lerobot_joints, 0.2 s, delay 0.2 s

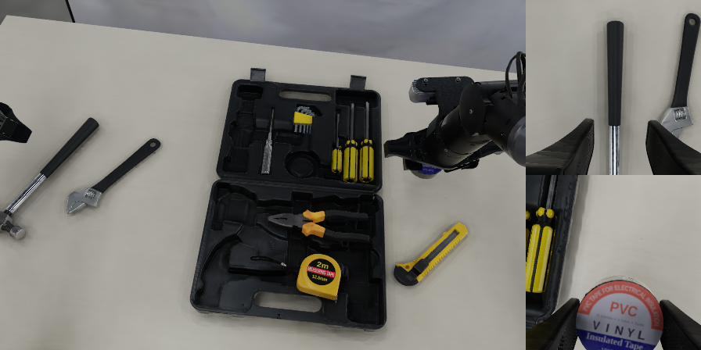R joints 7 120 -85 1 42 1, 454 -179 76, 30 7 -95, 20 -98 -1, 52. L joints 31 113 -84 -26 64 64, 380 443 121, 28 -29 -91, -36 -92 18, 37. Camera -7 -2 715, 52 9 -85, 17 -99 0
{"right_j1.pos": 6.6, "right_j2.pos": 120.4, "right_j3.pos": -84.8, "right_j4.pos": 0.9, "right_j5.pos": 42.4, "right_j6.pos": 1.0, "right_grip.pos": 52, "left_j1.pos": 30.8, "left_j2.pos": 112.8, "left_j3.pos": -83.6, "left_j4.pos": -25.7, "left_j5.pos": 64.0, "left_j6.pos": 64.3, "left_grip.pos": 37}

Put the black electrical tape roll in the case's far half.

{"right_j1.pos": 14.2, "right_j2.pos": 128.8, "right_j3.pos": -101.2, "right_j4.pos": -0.7, "right_j5.pos": 54.5, "right_j6.pos": 7.8, "right_grip.pos": 11, "left_j1.pos": 30.8, "left_j2.pos": 112.8, "left_j3.pos": -83.6, "left_j4.pos": -25.7, "left_j5.pos": 64.0, "left_j6.pos": 64.3, "left_grip.pos": 38}
